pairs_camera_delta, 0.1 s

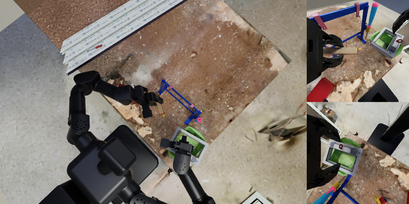R 179 293 1275, 9 24 97, 23 -95 22, 86. L 34 9 1328, 44 21 87, -89 26 39, 33. Camera 1492, 0 -18 -98

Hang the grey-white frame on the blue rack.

R: position x=+11 y=+38 z=+24 rotation rx=-0.1 ry=+5.9 rz=+12.3 grip=+1 | L: position x=+0 y=+0 z=+0 rotation rx=+0.0 ry=+0.1 rz=+0.0 grip=-33
